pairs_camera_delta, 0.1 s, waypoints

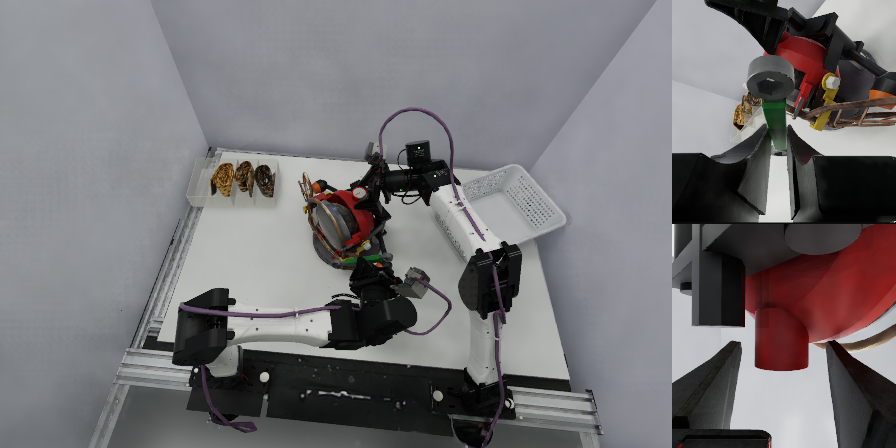R 65 -83 955, -92 4 40, -19 83 -52, 70. L 67 90 818, 14 -74 66, 59 59 54, 15. Camera 985, 2 -54 -84

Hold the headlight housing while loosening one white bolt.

R: position x=+1 y=-2 z=-7 rotation rx=+0.4 ry=-1.0 rz=-0.4 grip=-1 | L: position x=-1 y=-9 z=+0 rotation rx=+1.7 ry=+2.0 rz=-5.0 grip=-15
